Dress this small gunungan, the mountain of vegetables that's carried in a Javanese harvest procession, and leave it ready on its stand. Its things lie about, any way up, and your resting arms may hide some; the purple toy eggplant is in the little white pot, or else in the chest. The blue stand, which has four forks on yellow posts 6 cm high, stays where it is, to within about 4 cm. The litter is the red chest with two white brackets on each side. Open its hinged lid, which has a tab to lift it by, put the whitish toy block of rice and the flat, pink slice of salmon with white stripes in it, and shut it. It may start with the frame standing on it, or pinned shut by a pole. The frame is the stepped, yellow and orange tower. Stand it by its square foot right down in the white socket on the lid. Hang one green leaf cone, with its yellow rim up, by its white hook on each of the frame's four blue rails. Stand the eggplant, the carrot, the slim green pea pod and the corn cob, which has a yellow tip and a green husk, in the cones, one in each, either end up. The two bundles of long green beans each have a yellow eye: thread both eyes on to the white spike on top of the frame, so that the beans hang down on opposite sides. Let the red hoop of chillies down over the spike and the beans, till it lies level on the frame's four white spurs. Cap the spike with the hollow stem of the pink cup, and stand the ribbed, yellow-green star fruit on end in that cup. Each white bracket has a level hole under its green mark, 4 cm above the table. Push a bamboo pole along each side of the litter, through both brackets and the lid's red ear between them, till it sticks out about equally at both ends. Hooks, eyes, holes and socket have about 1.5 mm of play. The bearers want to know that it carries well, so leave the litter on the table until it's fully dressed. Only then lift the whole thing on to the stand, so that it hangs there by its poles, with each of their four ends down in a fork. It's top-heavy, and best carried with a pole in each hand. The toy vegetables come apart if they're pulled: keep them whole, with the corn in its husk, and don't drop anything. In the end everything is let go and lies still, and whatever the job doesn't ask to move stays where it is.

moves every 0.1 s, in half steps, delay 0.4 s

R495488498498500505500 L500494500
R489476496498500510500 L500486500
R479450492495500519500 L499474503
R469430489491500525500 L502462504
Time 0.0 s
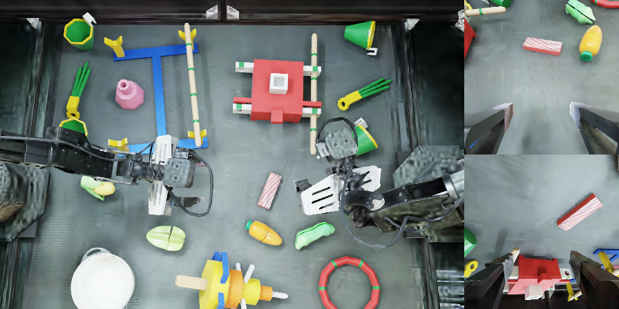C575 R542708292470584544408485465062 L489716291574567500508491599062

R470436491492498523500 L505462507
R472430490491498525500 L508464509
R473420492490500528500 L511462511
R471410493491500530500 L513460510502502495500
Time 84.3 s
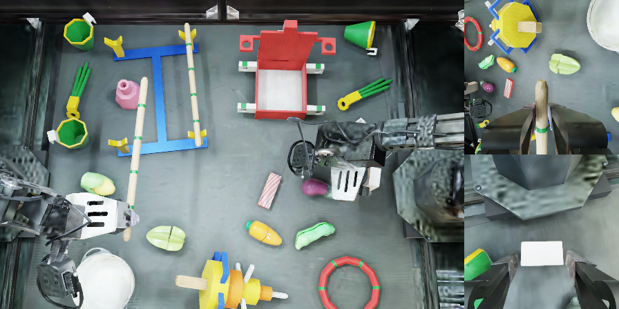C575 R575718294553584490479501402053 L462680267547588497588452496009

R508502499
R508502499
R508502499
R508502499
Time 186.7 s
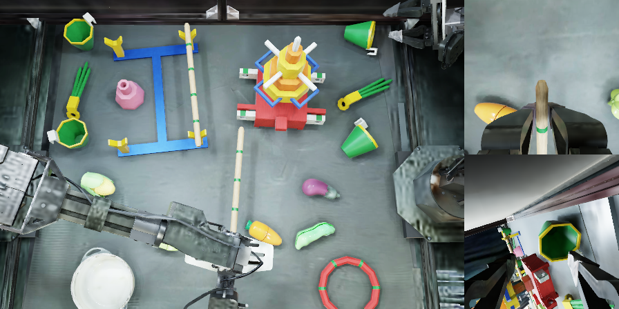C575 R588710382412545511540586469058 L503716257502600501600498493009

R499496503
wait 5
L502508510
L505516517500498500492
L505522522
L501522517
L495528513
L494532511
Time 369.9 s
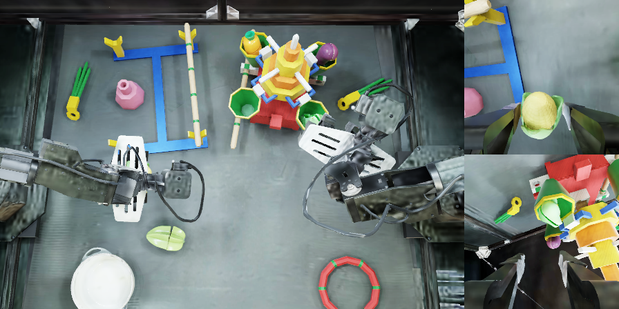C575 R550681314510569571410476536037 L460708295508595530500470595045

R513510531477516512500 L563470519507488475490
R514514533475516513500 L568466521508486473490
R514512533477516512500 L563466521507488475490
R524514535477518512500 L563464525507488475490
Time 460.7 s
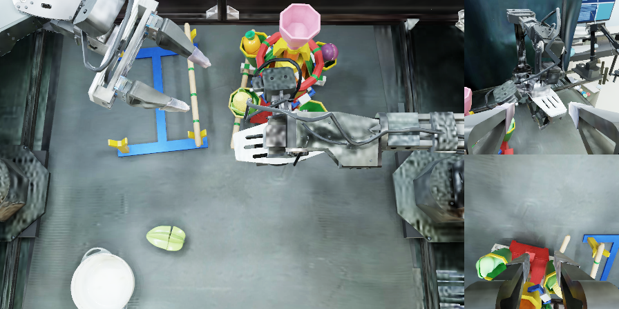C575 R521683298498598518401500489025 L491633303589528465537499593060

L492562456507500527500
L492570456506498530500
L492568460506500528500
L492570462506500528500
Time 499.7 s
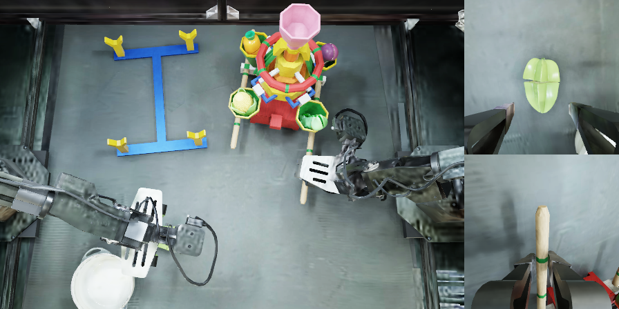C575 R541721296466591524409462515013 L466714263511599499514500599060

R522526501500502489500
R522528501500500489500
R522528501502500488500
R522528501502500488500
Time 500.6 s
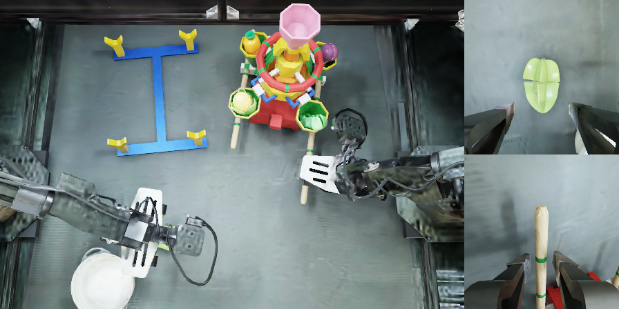C575 R541721296466591525409462515024 L466714263511599499514500599060

R505526456505498491500
R509528466505498491500
R511526480504498489500
R512524486504500489500
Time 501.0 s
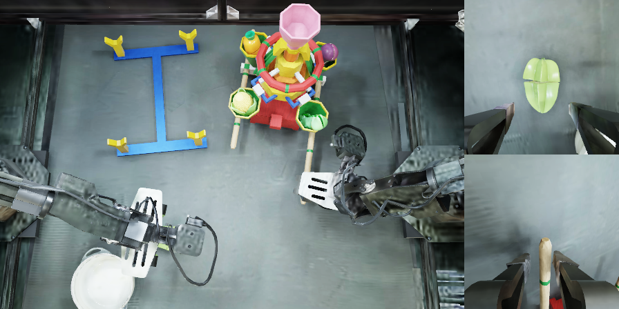C575 R540722286466591524409462515024 L466714263511599499514500599060

R510524487505500491500
R511526485503500492500
R512526486503498492500
R513524490505500491500
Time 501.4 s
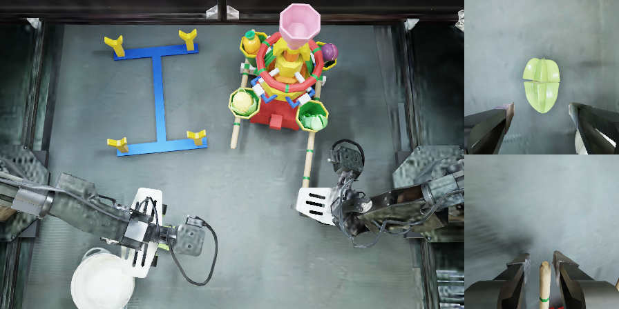C575 R539723281467591524408462515024 L466714263511599499514500599060

R511524491505500491500
R511524491505500491500
R512524493505498491500
R514524496504498489500
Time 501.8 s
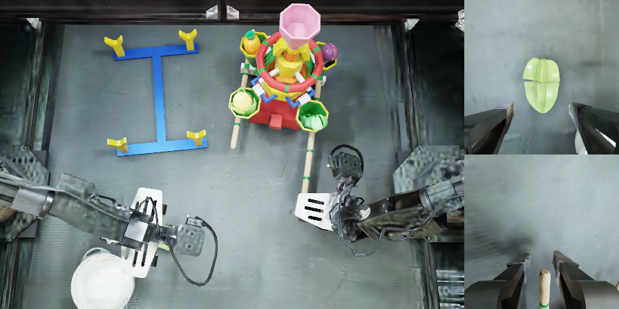C575 R538723278466591524409462515024 L466714263511599499514500599060

R513524501502500490500
R516524502505500491500
R515524504505500491500
R515526504505500491500
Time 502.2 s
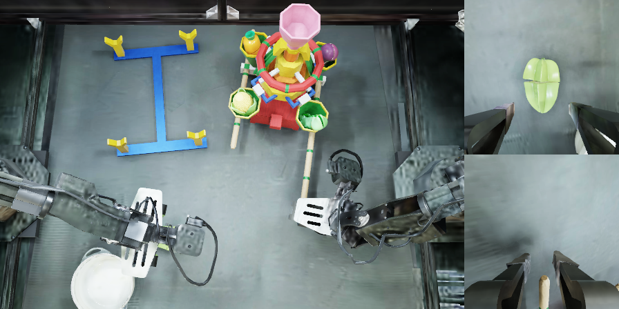C575 R538723276466591524409462515024 L466714263511599499514500599060

R515526504504500489500
R515524504504500489500
R515524504505500491500
R515524504505498491500
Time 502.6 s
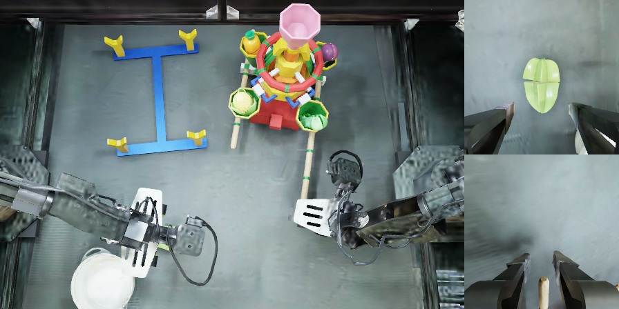C575 R538723276466591524409462515024 L466714263511599499514500599060

R515524504503498492500
R517524504503498492500
R518526506504500489500
R518526506504500489500
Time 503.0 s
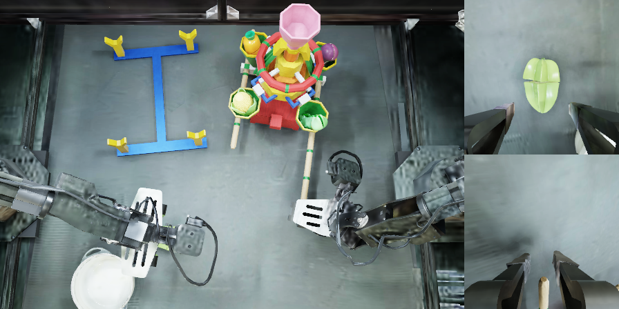C575 R537723276466591525409462515024 L466714263511599499514500599060

R518524506505500491500
R518524506505498491500
R518526506504498489500
R518526506504500489482
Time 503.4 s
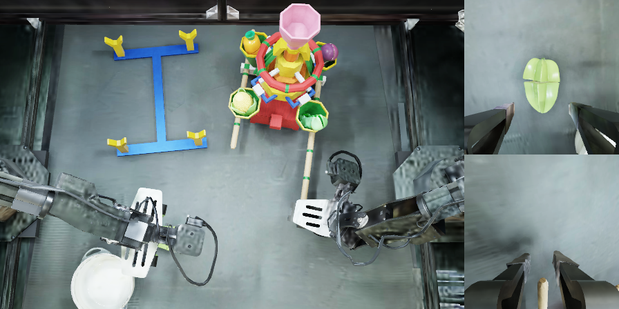C575 R537723275466591524409462515024 L466714263511599499514500599060

R518524506505500491482
R518524506505500491491
R518524507505500491500
R518524506505498491500
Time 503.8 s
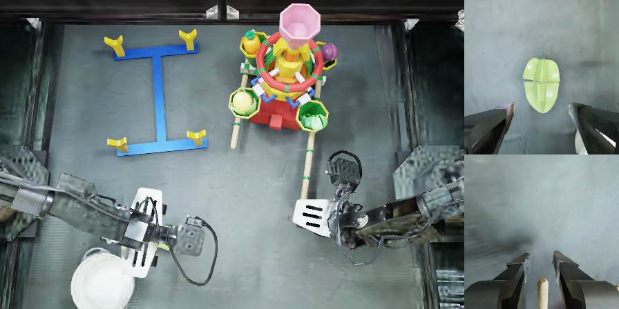C575 R537723275466591524409462515015 L466714263511599499514500599060

R518526506504500489505
R518526506504500489505
R518524506505500491500
R518524506505498491500
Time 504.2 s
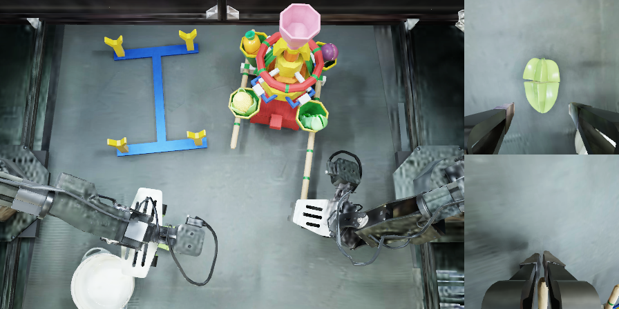C575 R537723276466591524409462515001 L466714263511599499514500599060

R518526506504498489500
R518526506504500489500
R518526506504500489500
R518524506505500491500
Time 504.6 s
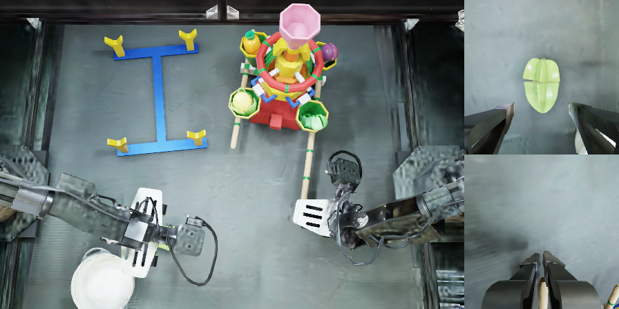C575 R537723276466591524409462515001 L466714263511599499514500599060

R518524506505500491500
R518526506505500491500
R518526506504500489500
R518524506504498489500
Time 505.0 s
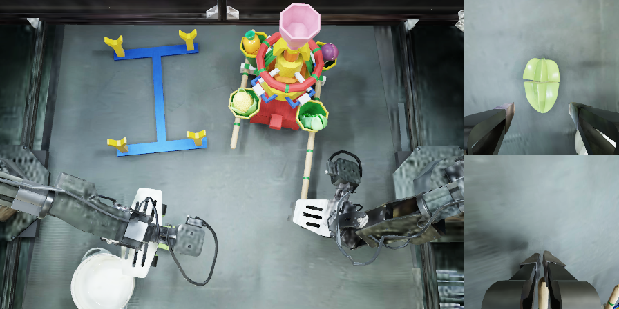C575 R537723276466591524409462515001 L466714263511599499514500599060

R518524506505500491500
R517524504505500491500
R518526506504500489500
R521526524502498490500
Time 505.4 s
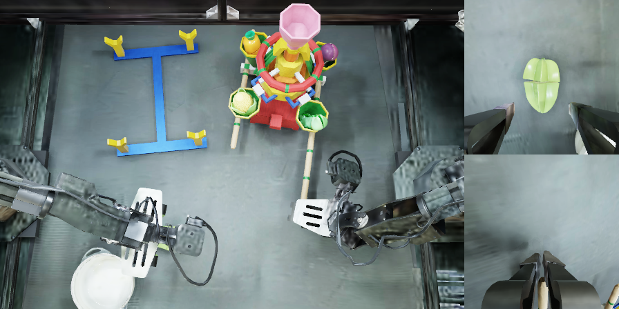C575 R537723276466591524409462515001 L466714263511599499514500599060

R523524543502500490500
R527526558502502490500
R531526563502502490500
R533526562502500490500
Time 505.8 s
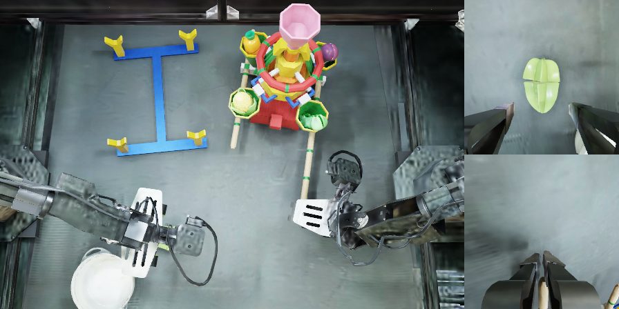C575 R537723276466591524408462514001 L466714263511599499514500599060

R535528561502500488500
R533528556502502488500
R531528548502502488500
R531526537500500489500
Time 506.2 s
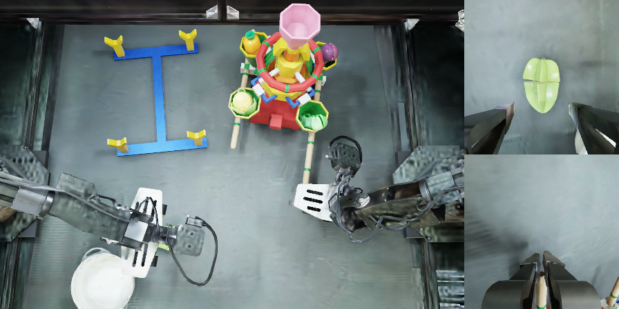C575 R538723285466591524409462514001 L466714263511599499514500599060

R530528524500500489500
R528528520500502489500
R528528519502500488500
R528528519502500488500
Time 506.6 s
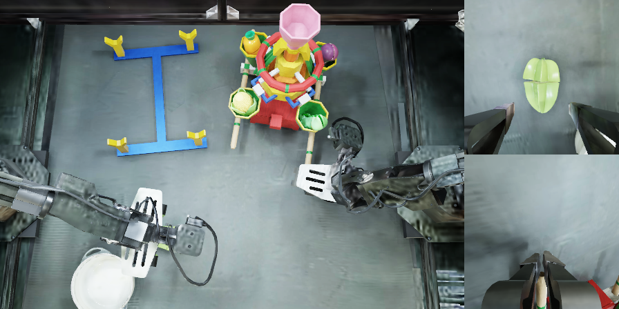C575 R540723293466591524408462514001 L466714263511599499514500599060

R529528516500502489500
R526526515500500489500
R528528514500500489500
R528528514500500489500
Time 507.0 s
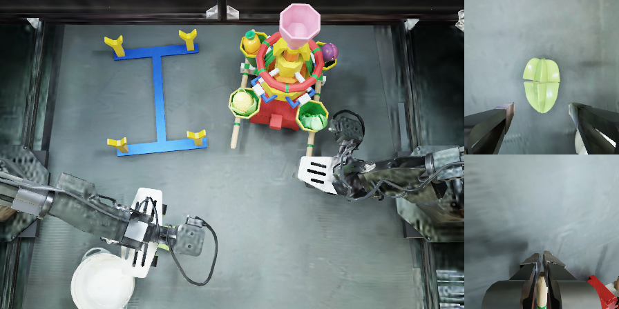C575 R540723297466591524409462514001 L466714263511599499514500599060

R526528510500500489500
R527528506499500487500
R527528502499502487500
R525526502500502489500
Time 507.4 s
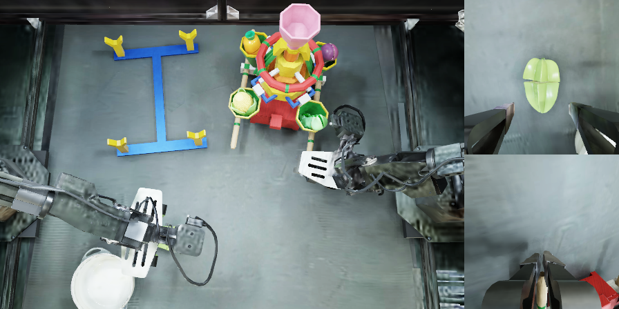C575 R540723299466591524409462514001 L466714263511599499514500599060

R524526501500500489500
R523526499500500489500
R524528501500500489500
R524528501500502489500
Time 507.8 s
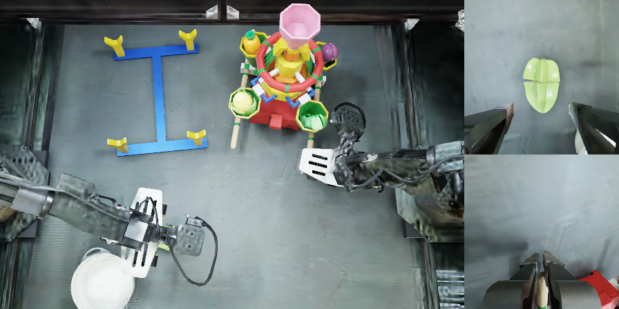C575 R541723300466591524409462514001 L466714263511599499514500599060

R524526501500500489500
R524528501502500488500
R524528501500500489500
R526528500499500487500
R523528499499500487500
R524528501500502489500
R524528501500502489500
R522526501500500489500
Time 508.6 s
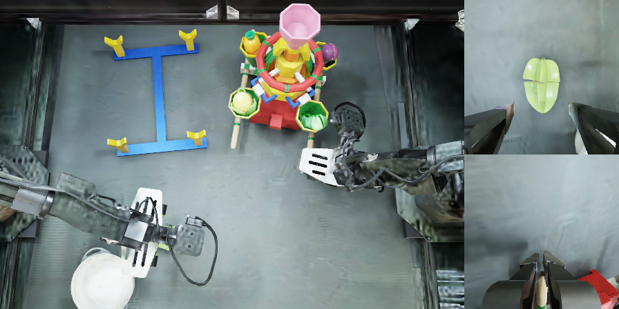C575 R541723300466591524409462514001 L466714263511599499514500599060

R522526495502500488526 L500506500
R521526489502500488526 L500514500498500501500
R524516479502500488514 L504530500497502499500
R523508473502500488500 L505542502
